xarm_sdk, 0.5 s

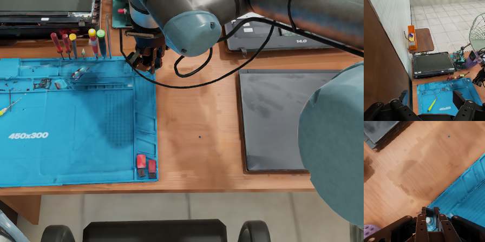R 497 38 42, 0 0 -100, -74 67 0, 19. L 378 413 459, 55 -4 -83, -12 -99 -3, 88. Camera -11 22 835, 42 -5 -90, -3 -100 4
right.set_servo_cartesian([497.1, 37.7, 42.5, 180.0, 0.2, -132.5])
right.set_gripper_position(184)
left.set_servo_cartesian([378.5, 413.2, 458.5, -178.1, -33.8, -8.0])
left.set_gripper_position(850)

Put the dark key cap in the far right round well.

right.set_servo_cartesian([519.0, 54.7, 20.2, 179.8, -0.3, -129.9])
right.set_gripper_position(3)
